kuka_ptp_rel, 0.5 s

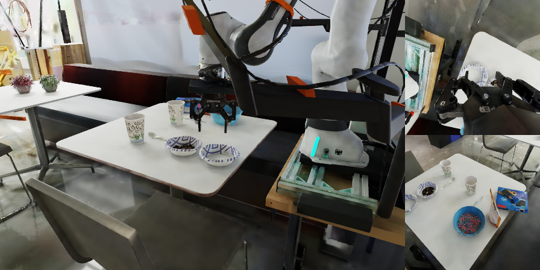R joints 25 -10 17 -155 3 146 106, 304 264 149, 0 -1 -100, 93 37 -1, 80. Camera -62 979 464, 46 -81 -38, -87 -49 0

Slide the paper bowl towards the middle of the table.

PTP_REL {A1 -0.38, A2 5.29, A3 -0.08, A4 -0.74, A5 -3.59, A6 6.33, A7 7.83}
GRIP(79.9)
